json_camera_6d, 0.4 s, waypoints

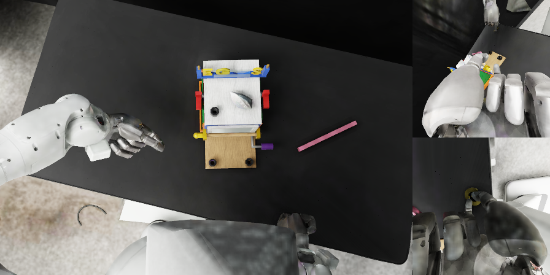R 268 251 976, 56 -6 83, 38 91 -18, 9, tips -41 -85 193, -39 -99 192, -24 -78 96, -5 -82 91, 16 -87 80. L -117 27 867, 82 56 10, -11 -1 99, 26, tips -45 77 196, -44 111 196, -25 77 99, -5 79 94, 14 83 85. Camera 1012, 0 -15 -99
{"right": {"position": [0.268, 0.251, 0.976], "rotation": [0.738, -0.415, -0.532, 0.377, 0.908, -0.184], "gripper": 0.009, "thumb": [-0.041, -0.085, 0.193], "index": [-0.039, -0.099, 0.192], "middle": [-0.024, -0.078, 0.096], "ring": [-0.005, -0.082, 0.091], "little": [0.016, -0.087, 0.080]}, "left": {"position": [-0.117, 0.027, 0.867], "rotation": [-0.562, 0.826, -0.053, -0.109, -0.010, 0.994], "gripper": 0.026, "thumb": [-0.045, 0.077, 0.196], "index": [-0.044, 0.111, 0.196], "middle": [-0.025, 0.077, 0.099], "ring": [-0.005, 0.079, 0.094], "little": [0.014, 0.083, 0.085]}}

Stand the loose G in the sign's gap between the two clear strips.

{"right": {"position": [0.294, 0.253, 0.948], "rotation": [0.746, -0.408, -0.527, 0.365, 0.912, -0.189], "gripper": 0.009, "thumb": [-0.041, -0.085, 0.193], "index": [-0.039, -0.100, 0.193], "middle": [-0.024, -0.078, 0.096], "ring": [-0.005, -0.082, 0.091], "little": [0.016, -0.087, 0.080]}, "left": {"position": [-0.117, 0.026, 0.868], "rotation": [-0.561, 0.826, -0.053, -0.109, -0.010, 0.994], "gripper": 0.028, "thumb": [-0.045, 0.077, 0.196], "index": [-0.044, 0.110, 0.196], "middle": [-0.025, 0.077, 0.099], "ring": [-0.005, 0.079, 0.094], "little": [0.014, 0.083, 0.085]}}
